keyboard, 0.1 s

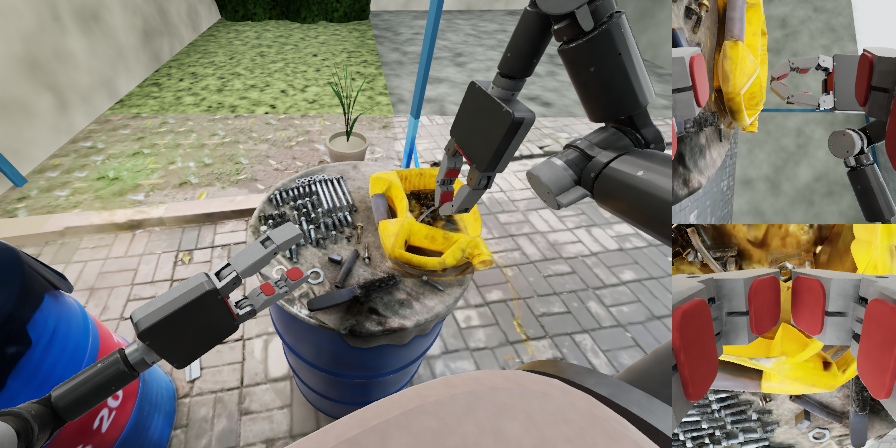R 245 465 486, -11 99 -1, 12 1 -99, 11. L -76 437 338, 76 0 65, 2 -100 -2, 106. Base. Head -24 47. Camera 572, -1 72 69, 100 1 0

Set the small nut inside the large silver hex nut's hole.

R> x1
